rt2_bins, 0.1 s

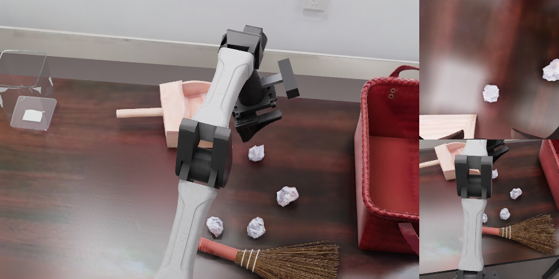R 423 -242 103, 0 -29 -96, -100 7 -2, 65. Camera -544 23 1196, 65 -13 -75, -19 -98 0

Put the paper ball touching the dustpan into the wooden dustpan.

0 128 128 128 128 128 128 25
